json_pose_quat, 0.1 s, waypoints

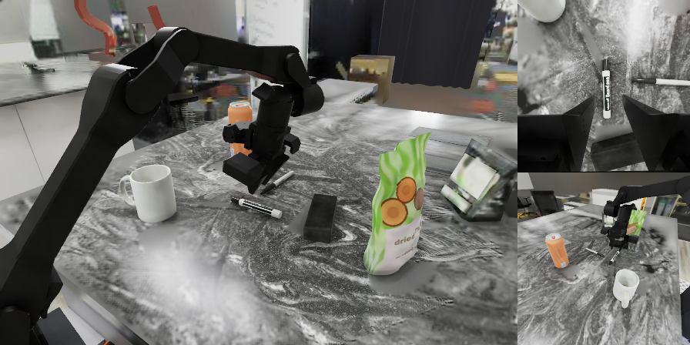R 440 1 64, -3 25 -97, 99 13 0, 40. Camera 27 -372 373, 66 60 -45, 66 -75 -3
{"arm": {"position": [0.440, 0.001, 0.064], "rotation": [0.094, -0.655, -0.745, -0.082], "gripper": 0.040}}

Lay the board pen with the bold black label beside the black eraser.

{"arm": {"position": [0.439, -0.003, 0.062], "rotation": [0.100, -0.644, -0.754, -0.082]}}
